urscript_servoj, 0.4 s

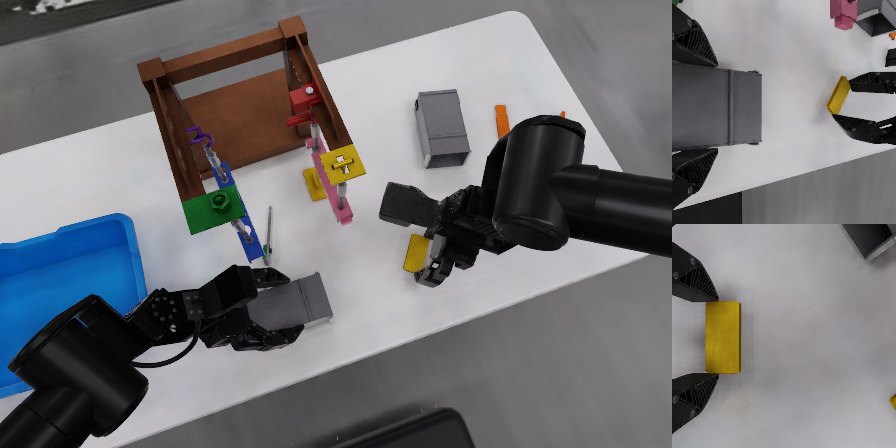R joints -54 -47 77 -102 -56 69 2, 399 -204 34, 12 11 -99, 82 -58 4, 65. L joints -43 45 -75 -91 24 13 -39, 389 38 54, 0 -70 -71, -100 0 0, 72. Camera 227 17 817, 33 -11 -94, -32 -95 0
servoj([-0.9407, -0.8248, 1.3357, -1.7767, -0.9784, 1.2059, 0.0375]) # right
rq_move(95) # right
servoj([-0.7519, 0.7833, -1.3106, -1.5911, 0.4165, 0.2323, -0.6891]) # left
rq_move(79) # left

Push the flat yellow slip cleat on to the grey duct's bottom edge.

servoj([-1.0321, -0.6949, 1.4719, -1.7525, -0.8690, 1.2368, 0.1457]) # right
rq_move(197) # right
rq_move(180) # left
